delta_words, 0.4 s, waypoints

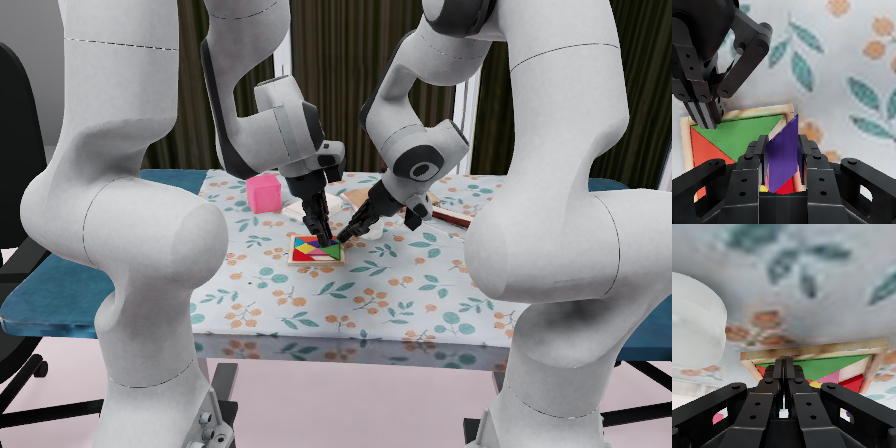R 18 613 1076, -66 74 11, -18 -1 -98, 1. L -27 577 1010, 27 96 -1, -12 3 -99, 22. Camera 643, 0 48 88, 100 1 0

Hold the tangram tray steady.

R left 1 down 5 away 3 close 1 L right 13 down 29 away 7 tipnear 2 ccw 6 tipright 1 close 22
